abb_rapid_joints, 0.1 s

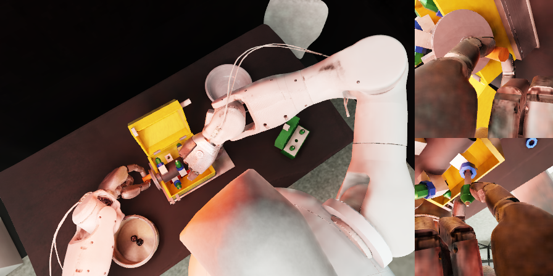R joints 114 -40 -34 112 -123 -9 25, 325 -29 181, 9 10 -99, -13 -99 -11, 14, tips -48 -82 193, -47 -104 195, -28 -77 96, -8 -81 89, 10 -88 81. L joints 58 -60 17 99 -75 19 -11, 412 119 93, -30 -58 -76, 93 0 -37, 15, tips -49 81 192, -48 104 192, -29 79 95, -10 81 92, 9 87 81. Camera 188 45 1038, 22 -17 -96, -61 -79 0
T_ROB_R: MoveAbsJ [114.3,-40.1,-33.8,111.7,-122.7,-9.0,25.0], vmax, fine, tool0;
T_ROB_R: g_MoveTo 13.9;
T_ROB_R: Set_thumb [-48.3,-81.8,193.5];
T_ROB_R: Set_index [-46.5,-103.7,194.6];
T_ROB_R: Set_middle [-28.1,-76.6,96.2];
T_ROB_R: Set_ring [-7.9,-81.0,89.3];
T_ROB_R: Set_little [9.6,-88.3,80.6];
T_ROB_L: MoveAbsJ [58.1,-60.5,16.9,98.7,-74.7,19.0,-11.2], vmax, fine, tool0;
T_ROB_L: g_MoveTo 15.2;
T_ROB_L: Set_thumb [-49.2,80.9,192.3];
T_ROB_L: Set_index [-48.3,104.1,192.1];
T_ROB_L: Set_middle [-28.7,78.6,95.1];
T_ROB_L: Set_ring [-9.7,80.8,91.5];
T_ROB_L: Set_little [8.7,87.4,81.5];

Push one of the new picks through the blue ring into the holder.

T_ROB_R: MoveAbsJ [113.7,-39.8,-34.0,111.3,-123.3,-9.5,24.5], vmax, fine, tool0;
T_ROB_R: g_MoveTo 0.0;
T_ROB_L: g_MoveTo 0.0;
T_ROB_L: Set_thumb [-49.3,80.5,192.5];
